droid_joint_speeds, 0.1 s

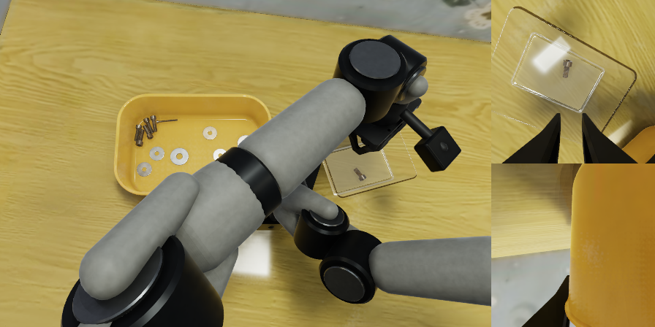R joints -65 20 -111 -90 -76 39 -48, 480 -17 65, 82 6 -57, 3 99 13, 3. L joints -49 -12 -54 -54 -37 1 -89, 459 -153 92, -21 -5 -98, -65 76 10, 18. Camera 269 68 656, 28 -7 -96, -5 -100 6

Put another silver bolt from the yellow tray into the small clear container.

[0.00, 0.00, 0.00, 0.00, 0.00, 0.00, 0.00, 1.00, 0.06, 0.80, 0.07, -0.78, 0.12, 0.84, 0.29, 0.79]
